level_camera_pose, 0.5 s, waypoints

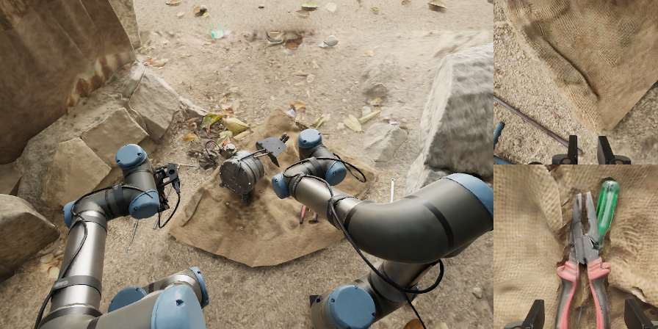R 248 1040 553, 19 98 -11, 94 -21 -27, 72. L -298 941 458, 8 100 3, 35 0 -94, 22. Camera 1110, -1 83 55, 100 1 0
R562760388519598489594479473072 L426735365508600503535500406022

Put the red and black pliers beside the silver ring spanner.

R565772387518598489593479471064
